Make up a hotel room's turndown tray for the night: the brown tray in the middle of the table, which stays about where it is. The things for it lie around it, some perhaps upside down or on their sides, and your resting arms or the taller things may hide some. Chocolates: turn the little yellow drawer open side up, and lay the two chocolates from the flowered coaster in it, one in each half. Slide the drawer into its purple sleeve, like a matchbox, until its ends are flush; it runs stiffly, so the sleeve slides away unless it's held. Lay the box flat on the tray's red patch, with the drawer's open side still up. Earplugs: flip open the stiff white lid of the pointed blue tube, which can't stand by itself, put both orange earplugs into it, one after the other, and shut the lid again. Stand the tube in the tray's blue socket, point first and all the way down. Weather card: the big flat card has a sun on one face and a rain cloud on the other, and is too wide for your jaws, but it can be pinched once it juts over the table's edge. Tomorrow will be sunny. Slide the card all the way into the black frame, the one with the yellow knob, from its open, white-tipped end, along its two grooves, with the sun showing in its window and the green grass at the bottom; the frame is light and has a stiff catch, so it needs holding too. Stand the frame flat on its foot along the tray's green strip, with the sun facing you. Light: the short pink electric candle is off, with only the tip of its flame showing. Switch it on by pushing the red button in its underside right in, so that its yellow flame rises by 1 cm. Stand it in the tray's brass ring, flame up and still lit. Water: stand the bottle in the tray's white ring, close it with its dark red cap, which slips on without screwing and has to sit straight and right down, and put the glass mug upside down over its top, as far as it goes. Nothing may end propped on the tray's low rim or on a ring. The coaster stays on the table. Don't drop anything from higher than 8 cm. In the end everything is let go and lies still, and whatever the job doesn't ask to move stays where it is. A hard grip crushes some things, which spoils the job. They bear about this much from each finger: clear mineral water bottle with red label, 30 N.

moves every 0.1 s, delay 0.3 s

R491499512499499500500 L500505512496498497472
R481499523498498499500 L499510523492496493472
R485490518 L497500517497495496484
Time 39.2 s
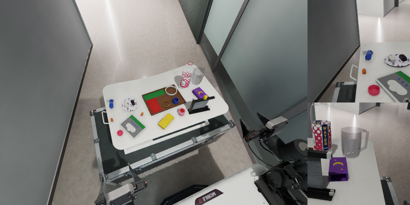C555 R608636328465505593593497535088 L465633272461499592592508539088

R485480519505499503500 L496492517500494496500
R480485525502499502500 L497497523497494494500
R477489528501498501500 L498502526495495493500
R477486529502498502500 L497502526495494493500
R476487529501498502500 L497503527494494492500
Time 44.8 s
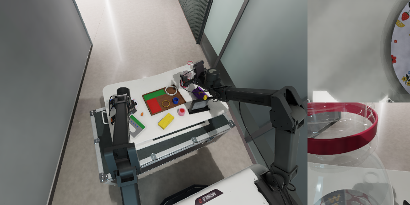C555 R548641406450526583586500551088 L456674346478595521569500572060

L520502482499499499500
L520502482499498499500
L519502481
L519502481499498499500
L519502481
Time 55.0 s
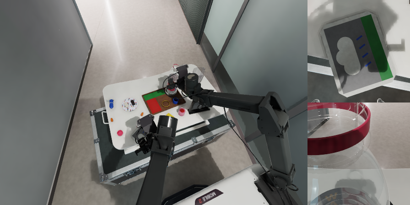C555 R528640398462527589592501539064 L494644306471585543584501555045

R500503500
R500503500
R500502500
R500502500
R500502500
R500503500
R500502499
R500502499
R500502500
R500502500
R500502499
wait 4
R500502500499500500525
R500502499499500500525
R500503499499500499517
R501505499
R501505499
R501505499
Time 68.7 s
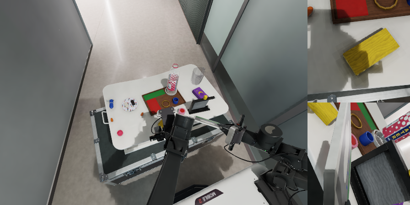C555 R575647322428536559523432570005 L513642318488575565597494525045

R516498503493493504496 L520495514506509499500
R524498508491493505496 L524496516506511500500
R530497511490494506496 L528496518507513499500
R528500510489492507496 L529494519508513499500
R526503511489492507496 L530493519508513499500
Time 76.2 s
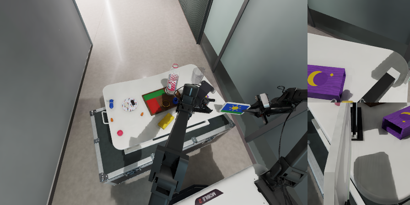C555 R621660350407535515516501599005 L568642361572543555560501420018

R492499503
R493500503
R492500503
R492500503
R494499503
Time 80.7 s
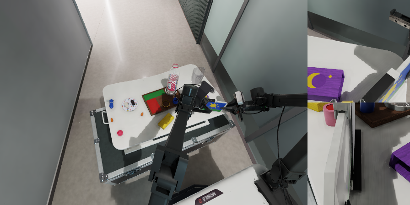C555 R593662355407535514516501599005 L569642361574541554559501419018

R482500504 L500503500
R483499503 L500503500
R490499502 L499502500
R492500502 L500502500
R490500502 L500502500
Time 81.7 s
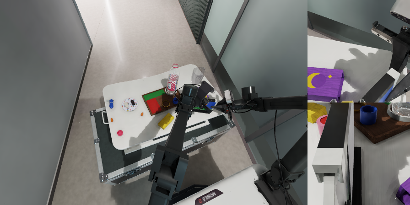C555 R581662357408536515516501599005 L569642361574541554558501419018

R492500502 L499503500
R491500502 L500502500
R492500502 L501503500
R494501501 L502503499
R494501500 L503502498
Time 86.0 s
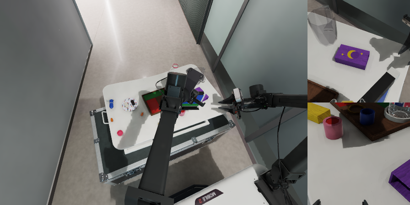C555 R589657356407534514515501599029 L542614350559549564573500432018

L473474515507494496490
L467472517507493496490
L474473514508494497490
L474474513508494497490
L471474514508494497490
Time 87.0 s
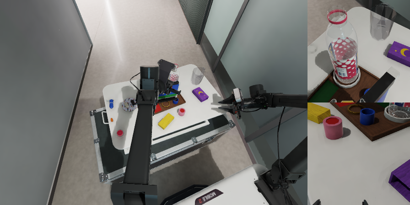C555 R589657356407534514515501599029 L513612362542549576587501451018

L480481518509496498490
L486484520510497498490
L492490525510498498490
L495500529509498498490
L496492520509499498490
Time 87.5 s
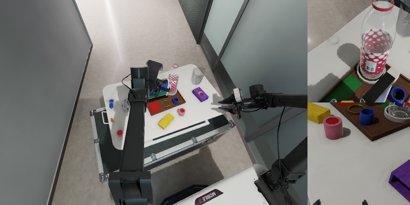C555 R589657356407534514515501599029 L503618369535550579591500459018

L498488521510499498490
L500486525511500497490
L501493525510500497490
L501493520509500498490
L501484519510500498490
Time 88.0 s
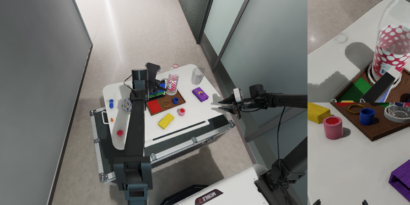C555 R589657356407534514515501599029 L501629377533550580592501462018

L500478518511500498490
L500477515511500498490
L499477513510500498490
L500476512510500498490
L500474511510500497490
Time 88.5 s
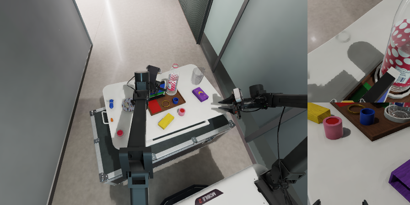C555 R589657356407534514515501599029 L502638384532550580593501463018

L500476511509501497490
L499478511509501498490
L499479510508501498490
L499478508508501498490
L499478505507500498490
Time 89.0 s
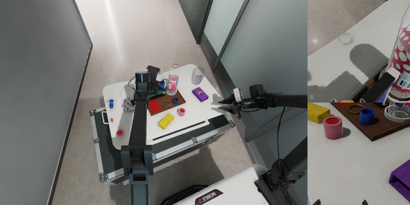C555 R589657356407534514515501599029 L502640387531549582593501464018

L499478504507500498490
L499478504507500498490
L499478504506501498490
L499479503506501499490
L500481503505501499490
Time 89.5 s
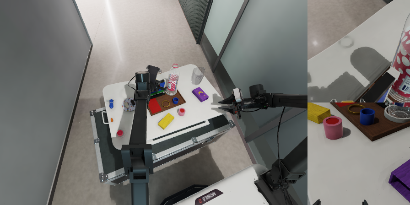C555 R589657356407534514515501599029 L502640388532547582593501464018

L500488501503501499490
L500490501
L501494500
L500496500
hold
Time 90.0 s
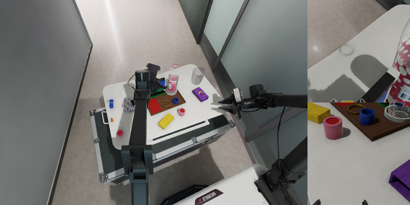C555 R589657356407534514515501599029 L502636389533544584593502463018

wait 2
L501504501
L501508501501500499490
L500511501
L499510500
L498507501
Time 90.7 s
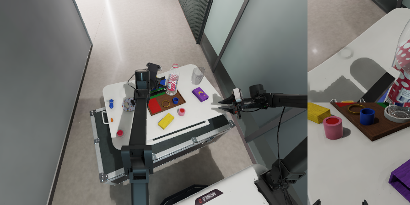C555 R589657356407534514515501599029 L503636389533542584593502462018

L498507500
L499508500
L499509500
L500506501
L500504500
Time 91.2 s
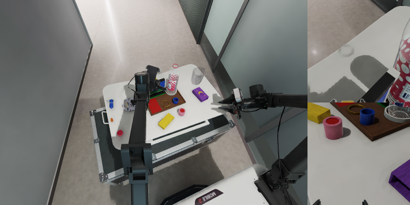C555 R589657356407534514515501599029 L502639389534542584593501463018

L500504500
L500504500
L500505500
L500504500
L500504500
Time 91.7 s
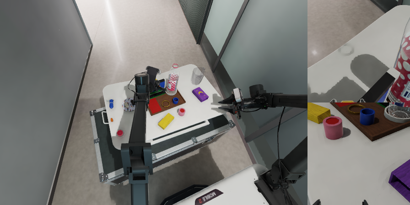C555 R589657356407534514515501599029 L502640389534541585593501462018

L500504500
L500504500
L500503500
L499503500
L500503500
L500503500
L500503500
L500503500
L500502500
L500502500
L500502499
L500502499
L500502500
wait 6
L500501499500499500524
L500501499500499500524
L499500500500499500519
L499494501
L499494501
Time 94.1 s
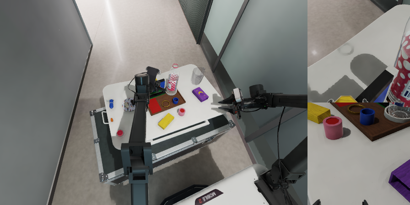C555 R589657356407534514515501599029 L502641389534542584593501463030

L500496500
L500496500
L495489488
L491483475
L493481480
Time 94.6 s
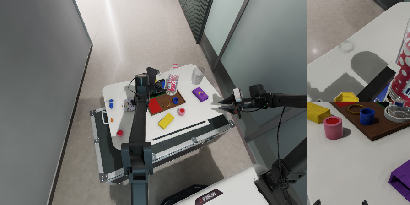C555 R589657356407534514515501599029 L502642389533542585593501463041

L504493480500506502518
L518510474496510504518
L525516470494512505510
L529516473494513505500
L529518475494514505500
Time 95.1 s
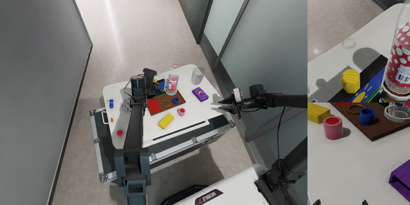C555 R589657356407534514515501599029 L499637380534543584592502462053

L529522475493514505500
L520516483495510503500
L521514483495510503500
L524517480495511504500
L529522474493513505500
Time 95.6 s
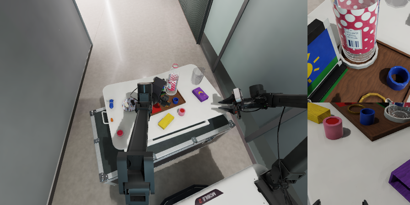C555 R589657356407534514515501599029 L511645369545553572584504445059

L522516481495510503500
L520515482495510503500
L522516480495511503500
L522519478493511503500
L522517480494510503500
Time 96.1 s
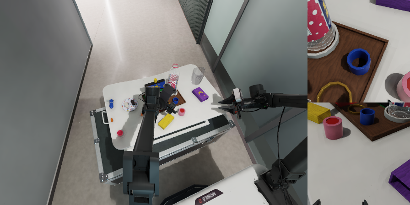C555 R589657356407534514515501599029 L521652361551561561575504433059

L518514483495509502500
L514514486495507502500
L512514487495506501500
L511513489496505501500
L509511491497505501500
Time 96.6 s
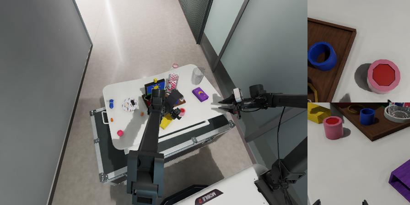C555 R589657356407534514515501599029 L528656354554567551566504425059

L509511491497504501500
L508512490496504500500
L508512490496504500500
L507511491496504500500
L506510492496503500500
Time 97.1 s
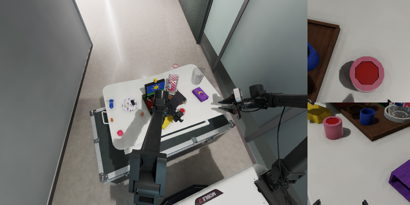C555 R589657356407534514515501599029 L532659351555569546562504421059

L505508494497503500500
L504506495498502500500
L504506496
L503506496
L503506496
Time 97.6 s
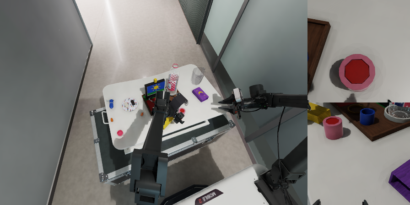C555 R589657356407534514515501599029 L533660350556571544560503420059

L502505497
L502504497
L501502498
hold
hold
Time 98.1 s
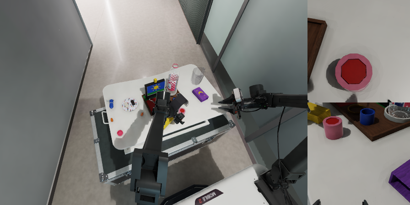C555 R589657356407534514515501599029 L533661349556571543559502419059

hold
L507508504
L512514508
L511512508
L507507510
L505504512
L505505510
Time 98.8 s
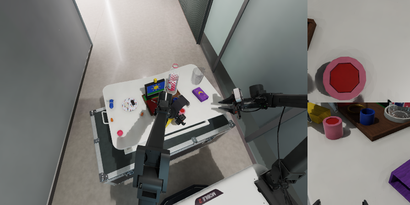C555 R589657356407534514515501599029 L537666349557572540557500418059

L504505508
L503503508
L501501507
L501501507
L502501508
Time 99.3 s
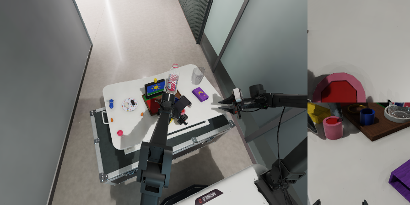C555 R589657356407534514515501599029 L540670352557571540557500418059

L502503508
L502501506
L500499505
L499497505
L498497505
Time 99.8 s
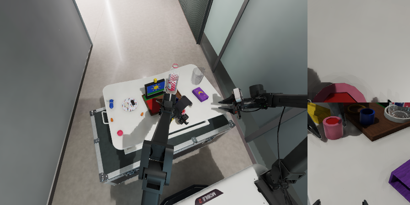C555 R589657356407534514515501599029 L542672353557571540557500418059

L498498505
L498498503
L499499502
hold
hold
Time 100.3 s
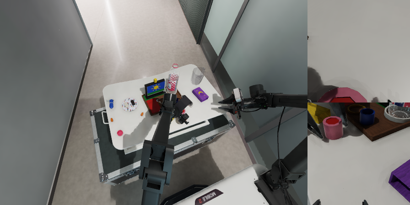C555 R589657356407534514515501599029 L542671354557571541558501419059

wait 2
L499500500500500499460
L499500500500500499460
L500500500500501499460
L501501499500501500462
L501501498499501500462
